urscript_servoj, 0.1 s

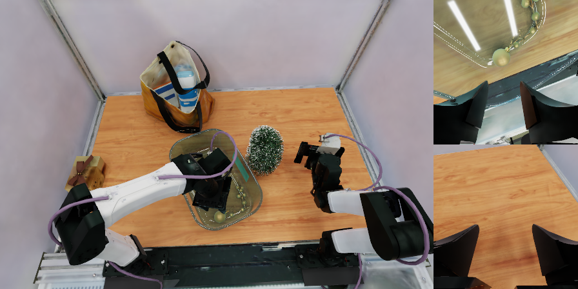R joints 6 78 12 52 17 5, 346 -324 84, 95 -21 -23, -22 -98 -1, 88. L joints -55 85 64 -52 4 -41, 138 46 106, 10 -27 -96, -27 -93 24, 52. Camera -129 38 872, 55 0 -83, -4 -100 -2
servoj([0.1040, 1.3664, 0.2097, 0.9146, 0.3054, 0.0935]) # right
rq_move(0) # right
servoj([-0.9668, 1.4864, 1.1091, -0.9054, 0.0654, -0.7096]) # left
rq_move(105) # left

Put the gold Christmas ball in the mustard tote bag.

servoj([-0.9764, 1.5309, 1.1024, -0.8879, 0.0903, -0.7365]) # left
rq_move(103) # left
